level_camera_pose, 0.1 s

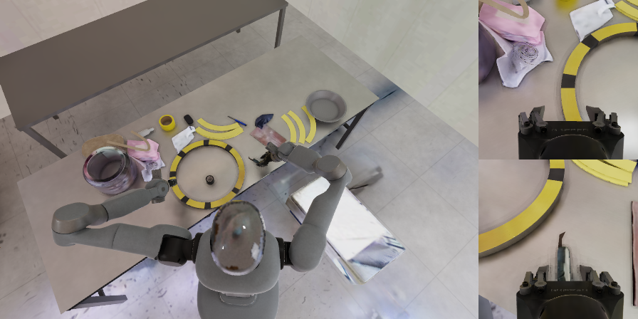R 119 1415 708, -43 87 25, 50 0 87, 52. L -402 1318 531, -11 87 48, 98 1 20, 71. Camera 1431, 0 89 45, 100 0 0
R530854427457587525550500587052 L399829383489587548598501520071

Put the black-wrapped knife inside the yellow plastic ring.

R530854427457587525550500587048 L399829383489587548598501520072
